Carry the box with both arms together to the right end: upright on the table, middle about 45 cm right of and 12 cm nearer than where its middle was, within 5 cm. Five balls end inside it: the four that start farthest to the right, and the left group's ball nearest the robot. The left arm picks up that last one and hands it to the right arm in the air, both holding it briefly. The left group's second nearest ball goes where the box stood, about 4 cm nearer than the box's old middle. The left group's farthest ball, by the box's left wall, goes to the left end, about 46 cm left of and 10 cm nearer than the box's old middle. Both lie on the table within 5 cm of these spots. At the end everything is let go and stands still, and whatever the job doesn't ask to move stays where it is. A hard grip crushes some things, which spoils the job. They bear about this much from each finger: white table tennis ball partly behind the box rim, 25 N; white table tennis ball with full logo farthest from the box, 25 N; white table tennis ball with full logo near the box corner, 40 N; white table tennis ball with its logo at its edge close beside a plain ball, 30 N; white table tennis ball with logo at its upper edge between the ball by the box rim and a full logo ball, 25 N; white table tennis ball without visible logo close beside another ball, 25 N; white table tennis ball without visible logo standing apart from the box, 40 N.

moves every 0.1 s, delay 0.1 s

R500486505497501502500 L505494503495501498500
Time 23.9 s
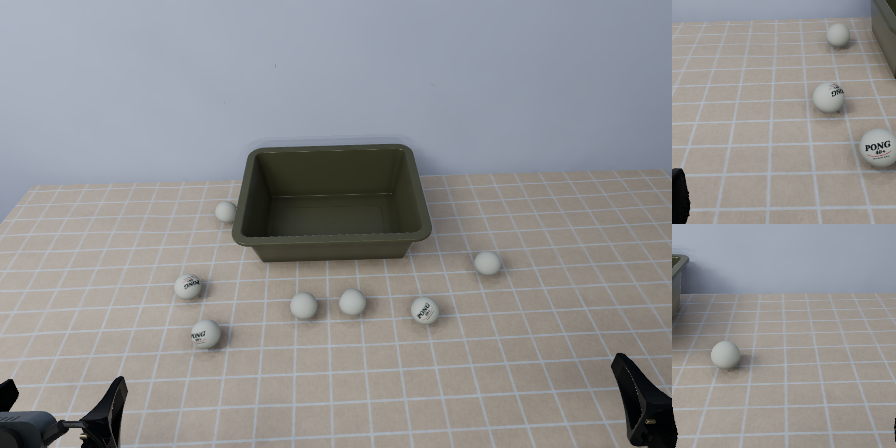C546 R580597295497524597600498503100 L432602290497536593600501503100

R500472509494501504500 L510488506490503495500
R499465511494502504500 L511485507490503495500
R497460517495501505500 L513482511490503493500
R495464522493500505500 L515483515488504492500
R494463526492500505500 L517482518487505491500
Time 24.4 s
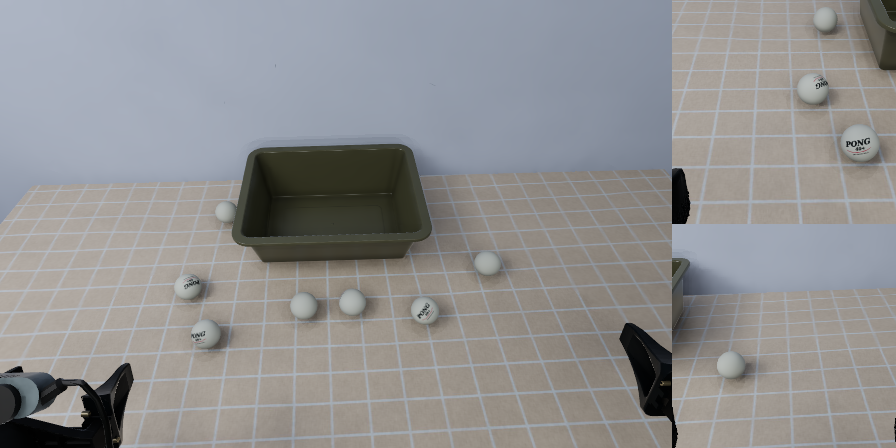C546 R579588298497532595600502502100 L435598292502548588600495501100

R490466531492499505493 L518482523487505491489
R487470534492498505493 L518484527487505491489
R485473536492498505500 L518486530487505490494
R490482525495499502500 L512490521491503493500
R489486526495499502491 L512493524492503492488
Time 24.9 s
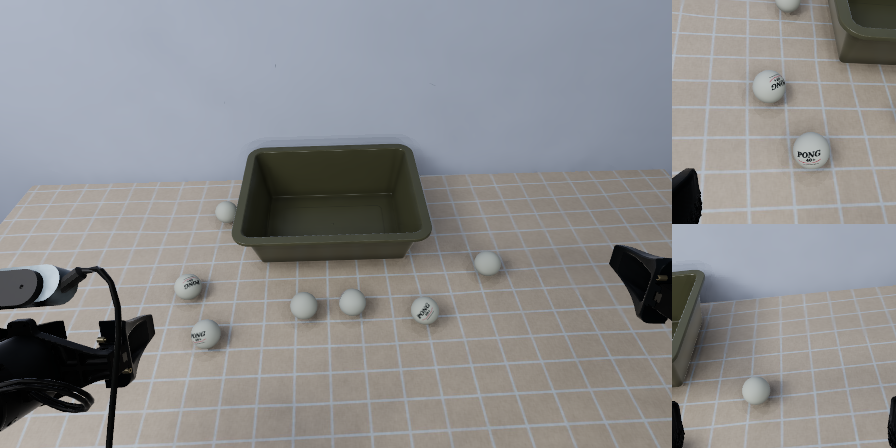C546 R575576311492543590599510503094 L441592302513563577599483497089

R487488531494498502491 L513495531490503491488
R483486538494497502495 L516494539489504490494
R488488528496498501500 L512494528493502492500
R486492527496498502492 L511498529494502492489
R484495531495498503492 L512503533492502491489
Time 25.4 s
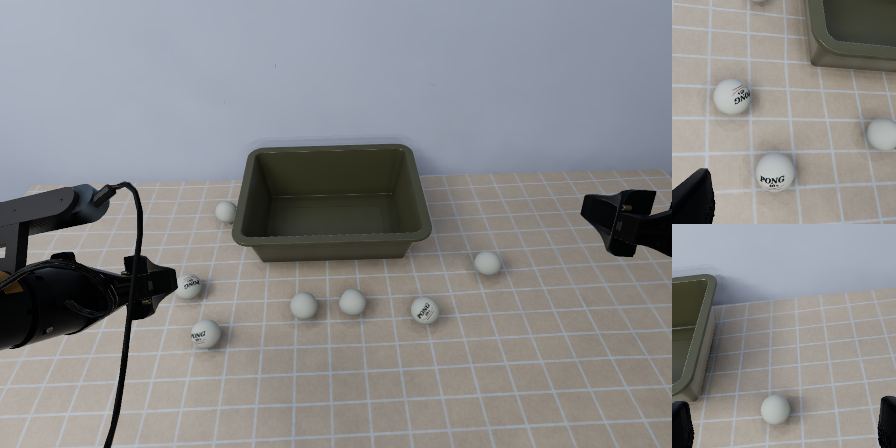C546 R570572323489551586599513505081 L446591314524570567596471497073

R481496537494498503500 L514500541492503490494
R485496529496498502500 L511501532494502492500
R483499528496499502493 L510505532494502491493
R481502531495499502493 L510507535494502491493
R478502536494499502500 L511510541494503489500
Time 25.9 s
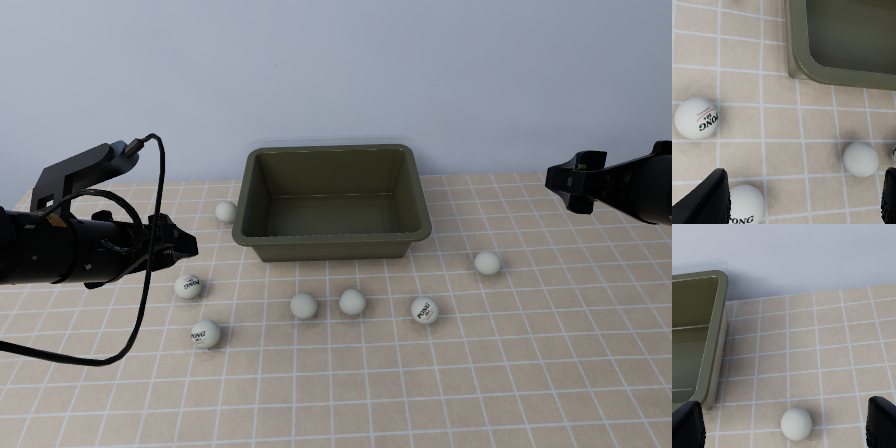C546 R564573334486557581599516505072 L450593327533574559592461498062

R484501528496498501500 L508507531496502492500
R484504527496498500493 L508509530496502492500
R481508528496498501493 L508512533496502491500
R477510533495498501500 L509516538495502489500
R482507525497499501500 L508512529497501491500
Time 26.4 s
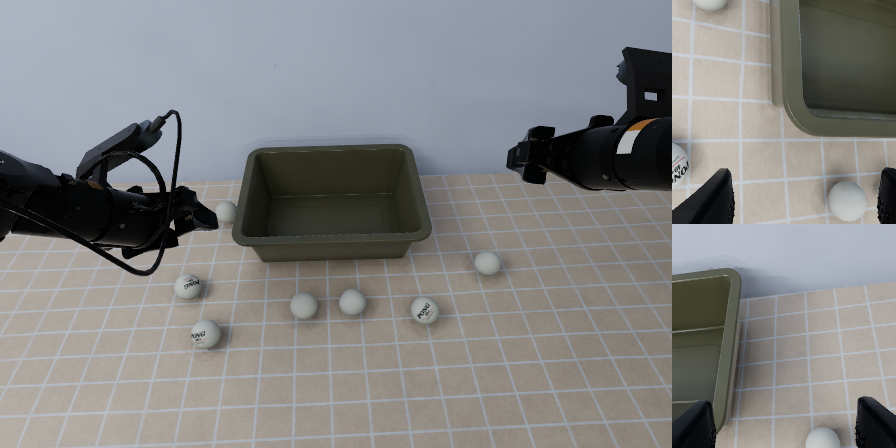C546 R556578347484564575598518506064 L453600342543574552586449500061

R481509525496499501500 L508512527497501492500
R479513527496499501500 L508514528498502492500
R476517532495498500500 L509518532497502491500
R483512522497499500500 L507512522498501493500
R483513521497499500500 L505504512499501495500
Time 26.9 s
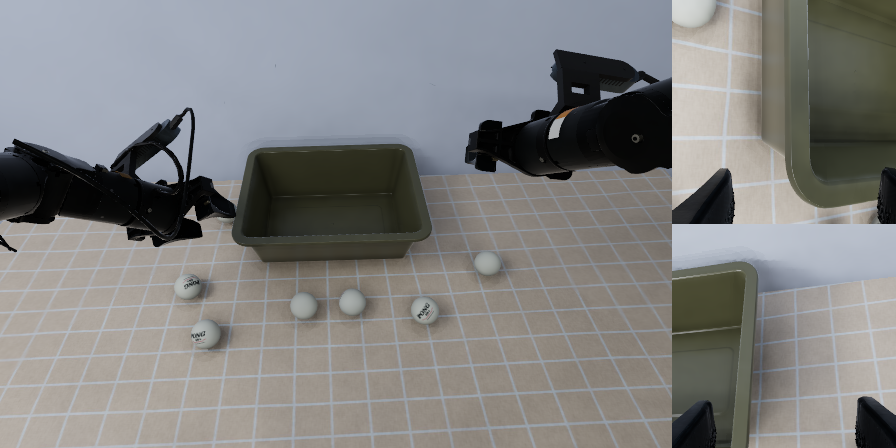C546 R548585358482569570598520506064 L455608353550572548581441503061

R480515523497499500500 L503498505
R476520527496498500500 L503496503
R483515519497499500500 L502497502
R484517518497499500500 L502497502
R483519520497500500500 L502498502
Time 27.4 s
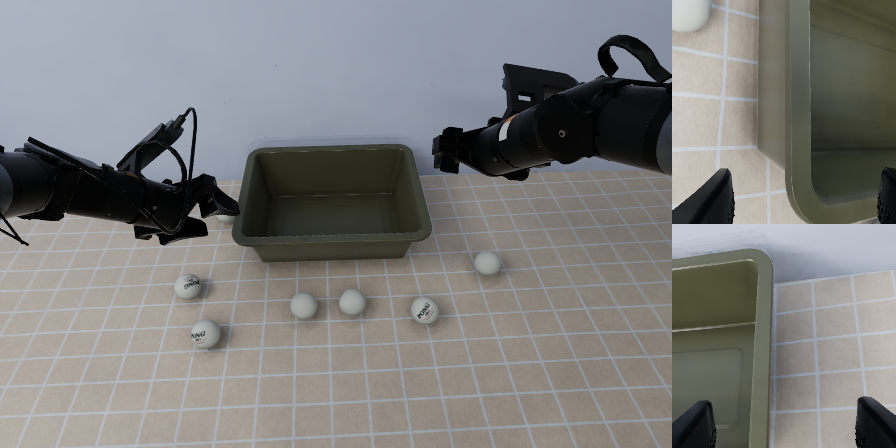C546 R541593365481573566598520505064 L455608354552571548580440503061

R481521522497500500500 L501499501
R484518518
R488516515498500500500
R492512513
R493510512499500500500
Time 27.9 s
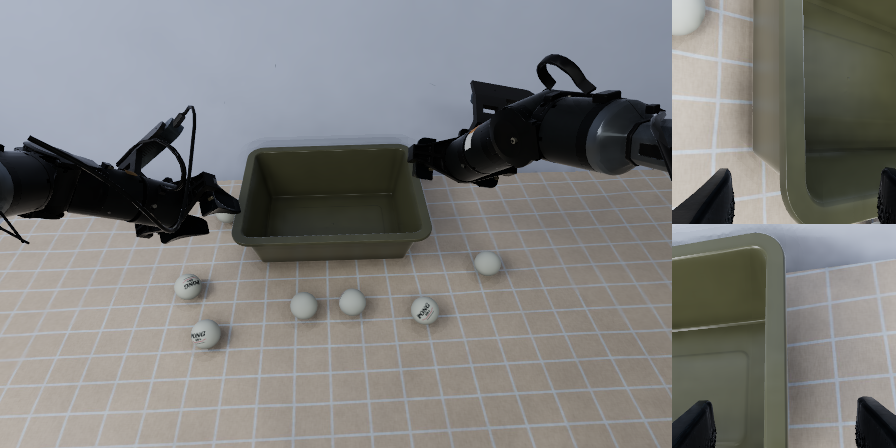C546 R536602372482576563598521503064 L456607354553570548579439502061

R494508510
R494506509499500500500
R494505508
R494504508
R495504507
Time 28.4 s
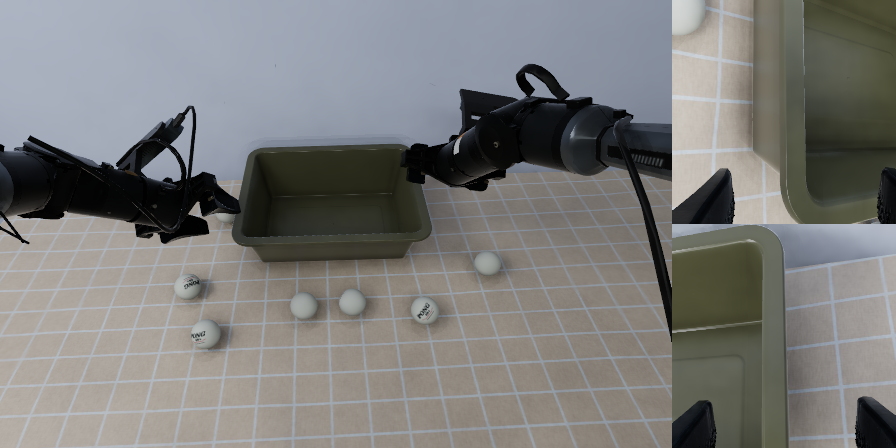C546 R535606374482577561598521503064 L456607354553570548579439502061

R495504507500500500500
R495501506
R495498505
R497497503
R497496502
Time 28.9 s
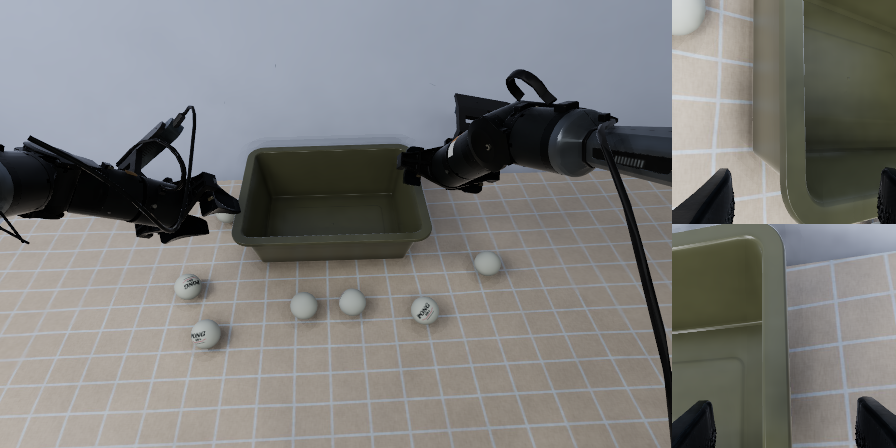C546 R534608376482577561598521502064 L456607354553570548579439502061

R498497502
R498497502
R498497502
R499498501
hold
hold
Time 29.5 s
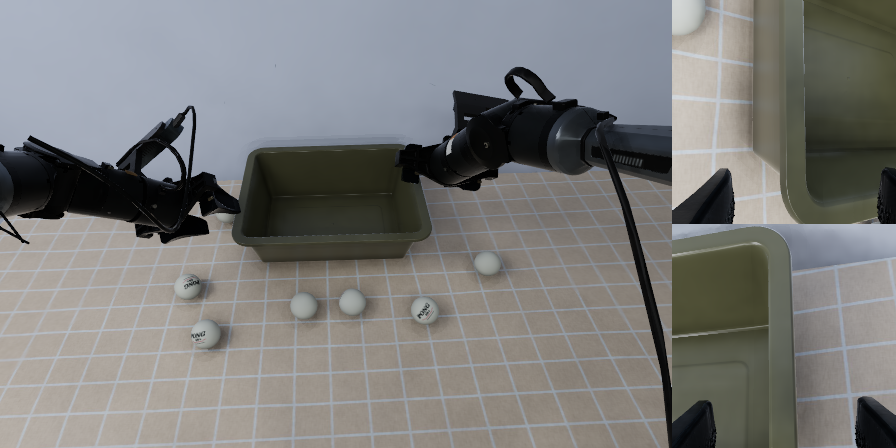C546 R533607376482577561598521503064 L456607354553570548579439502061

hold
R497508507 L504507505
R495515513 L507515511
R494520516499500500492 L510519514501500501492
R494519516500500501492 L512517514501500501492
R495514514501500501492 L511513512502500501495
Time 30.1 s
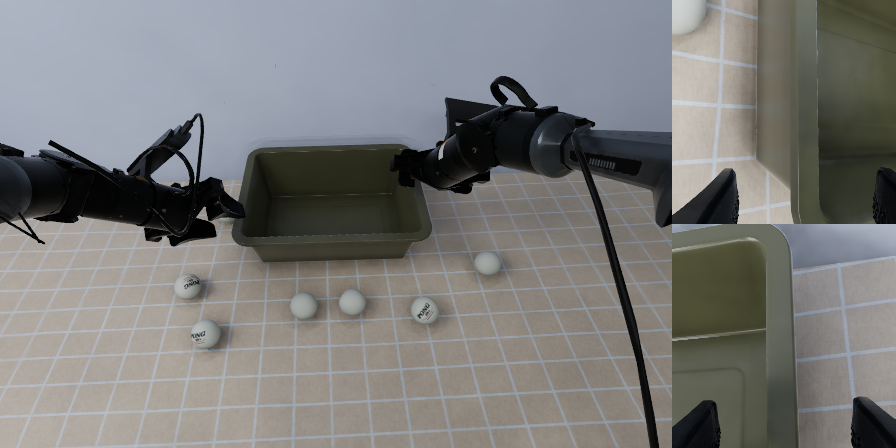C546 R532614380483578560598520502057 L457613358553571547579439503053

R495510512 L510510510
R496506510 L508507509
R496504510 L507506507
R496503509 L507505507
R496503509 L507505506
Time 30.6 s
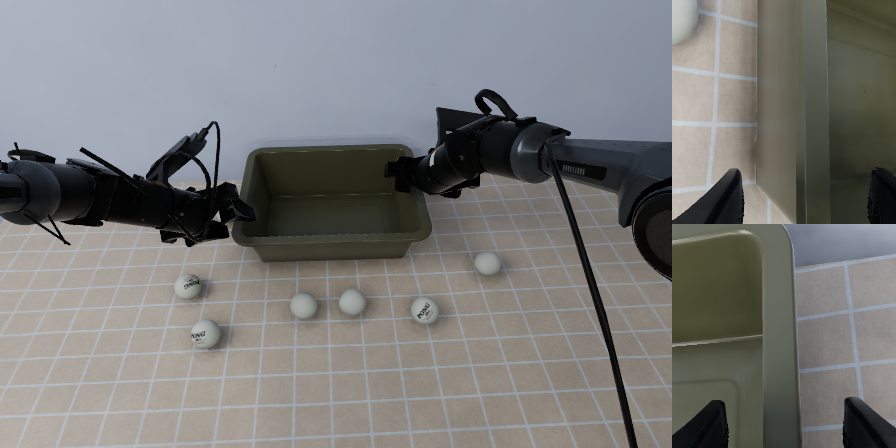C546 R531618383483578560598520502053 L460617360553570548579439503052

R497503508 L507505506
R497503507 L506505505
R497501506501500501492 L505503504501500501492
R498499504501500501492 L504501503501500501492
R498497503502500501485 L503500502501500501485
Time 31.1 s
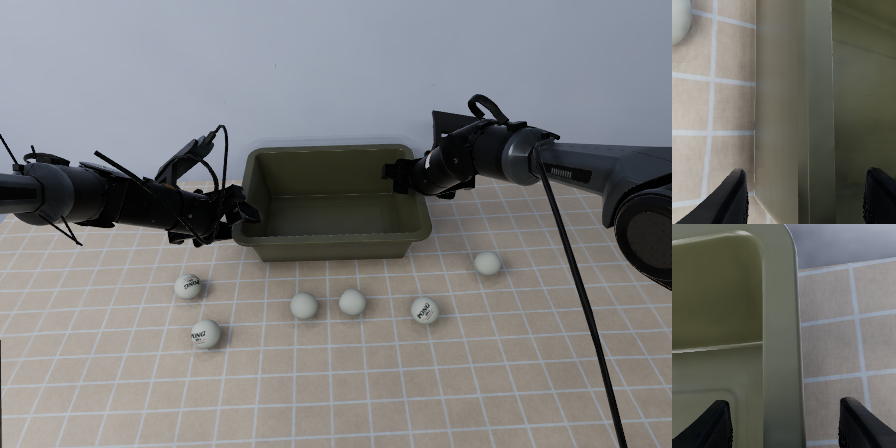C546 R530620385483578560598520502047 L461619362553570548579439503047

R499498501501500501485 L503499502501500501485
R499498501501500501485 L503499501501500501485
R499498501501500501485 L503499501501500501485
R499498501501500501485 L502500501500500501485
R499498501501500501487 L501499501500500500487
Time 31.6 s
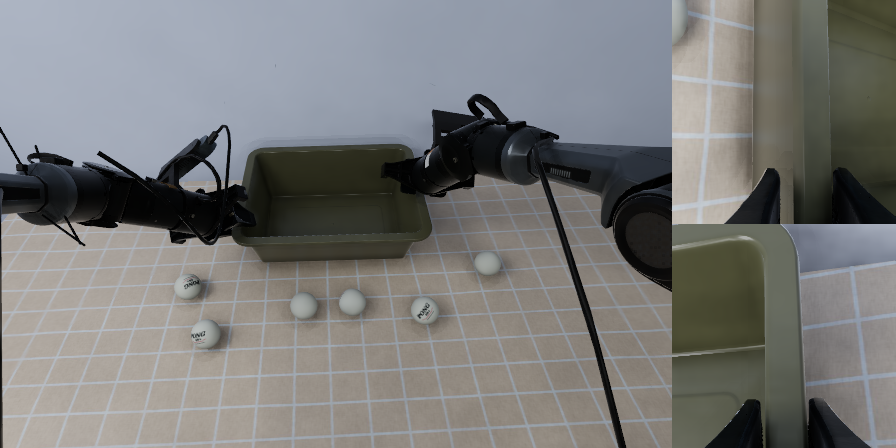C546 R530620385483578560598520502016 L462619362552570549580439502016

R499498500501500500490 L500499500500500500490
R499499500500500500491 L500500500500500500491
R499499500500500500495 L500500500500500500495
R501499501501500500495 L500500500500500500495
R500499501500500500495 L500500500500500500495
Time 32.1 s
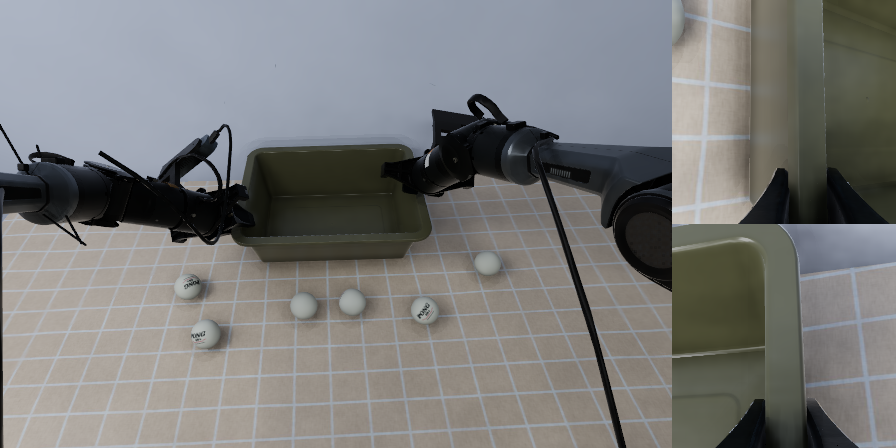C546 R530620385482578560598520502015 L462618362552570549580439502013

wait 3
R501489500 L501490499
R502479499 L501479499
R515465495 L514465495
R527453492 L527453492
R539459489 L539459490
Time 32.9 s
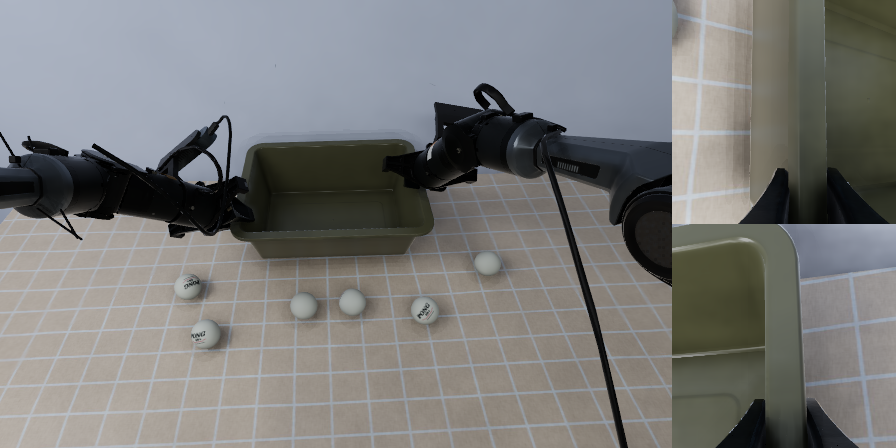C546 R533613385482578560598520502015 L465611361552571548580440504013

R543471488 L543470488
R543482487 L543481487
R543488487 L543487487
R543491487 L544490487
R543492488 L544491487
